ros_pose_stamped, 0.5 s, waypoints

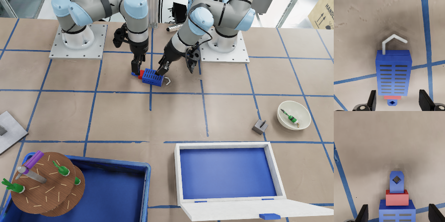R 224 -49 66, 0 -1 -100, -97 25 0, 82. L 249 35 93, -11 -41 -91, 96 -27 0, 60. Camera 878 10 813, -50 6 -86, 2 100 6
right_pose: {position: {x: 0.2236, y: -0.0491, z: 0.0665}, orientation: {x: 0.611, y: -0.791, z: 0.004, w: 0.001}}
right_gripper: {position: 0.0817}
left_pose: {position: {x: 0.2490, y: 0.0350, z: 0.0927}, orientation: {x: 0.777, y: 0.592, z: -0.172, w: 0.131}}
left_gripper: {position: 0.0599}

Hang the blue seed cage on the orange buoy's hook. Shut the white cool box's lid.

right_pose: {position: {x: 0.2237, y: -0.0489, z: 0.0666}, orientation: {x: 0.611, y: -0.791, z: 0.004, w: 0.002}}
right_gripper: {position: 0.0816}
left_pose: {position: {x: 0.4322, y: 0.0624, z: 0.1471}, orientation: {x: 0.882, y: 0.428, z: 0.001, w: 0.198}}
